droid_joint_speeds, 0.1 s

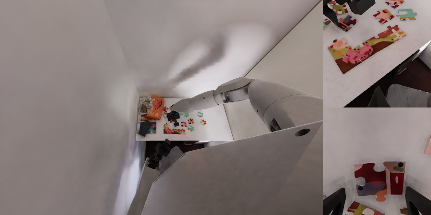R joints -36 -47 92 76 50 13 42, 390 -291 22, -1 -1 -100, 43 90 -2, 65. L joints -12 28 -50 -98 -7 15 23, 238 -92 136, 20 -75 -63, -97 -25 -1, 0. Torso joints -36. Base. Head -38 65. Camera 183 7 983, 35 -27 -90, -62 -79 0

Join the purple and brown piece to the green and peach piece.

[0.03, 0.00, -0.08, 0.00, 0.10, 0.03, 0.00, 0.27, 0.00, 0.00, 0.00, 0.00, 0.00, 0.00, 0.00, 1.00, 0.000, 0.000, 0.000, 0.00, 0.00, 0.00]
